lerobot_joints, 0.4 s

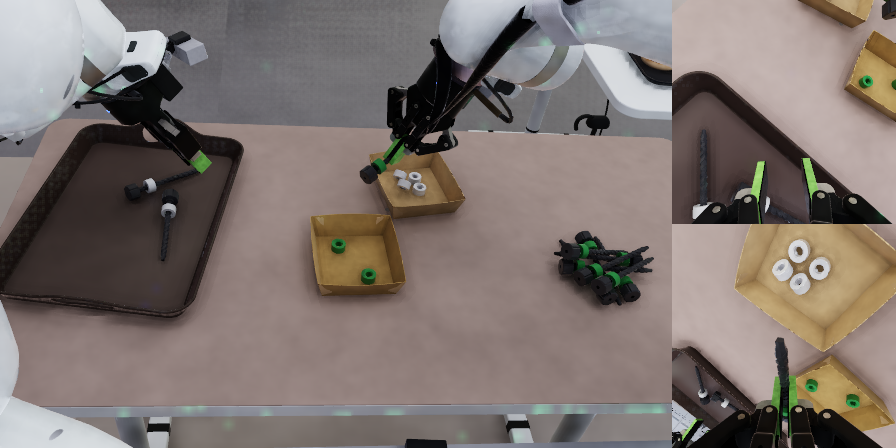R joints 47 15 -14 -106 30 134 61, 542 8 120, 4 41 -91, -70 -64 -32, 8. L joints -22 -2 22 -131 -42 129 82, 536 310 108, 10 -53 -84, -81 -54 24, 35. Camera -256 197 709, 73 -10 -67, -7 -99 8
{"right_j1.pos": 47.2, "right_j2.pos": 15.2, "right_j3.pos": -14.2, "right_j4.pos": -106.2, "right_j5.pos": 30.0, "right_j6.pos": 133.9, "right_j7.pos": 61.1, "right_grip.pos": 9, "left_j1.pos": -22.0, "left_j2.pos": -1.6, "left_j3.pos": 22.2, "left_j4.pos": -130.8, "left_j5.pos": -41.7, "left_j6.pos": 128.7, "left_j7.pos": 82.2, "left_grip.pos": 40}

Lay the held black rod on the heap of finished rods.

{"right_j1.pos": 44.6, "right_j2.pos": 9.1, "right_j3.pos": -15.5, "right_j4.pos": -114.5, "right_j5.pos": 31.1, "right_j6.pos": 131.6, "right_j7.pos": 57.9, "right_grip.pos": 0, "left_j1.pos": -19.9, "left_j2.pos": -2.2, "left_j3.pos": 23.4, "left_j4.pos": -131.2, "left_j5.pos": -32.7, "left_j6.pos": 133.6, "left_j7.pos": 80.6, "left_grip.pos": 40}
